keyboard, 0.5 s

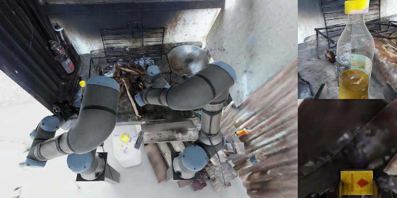R -14 1003 656, -16 99 5, 27 0 96, 48. L -425 859 517, 38 31 87, 91 6 -42, 87. Camera 1016, 1 85 53, 100 -1 0

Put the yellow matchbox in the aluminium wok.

R> d12 r50 w1 x1
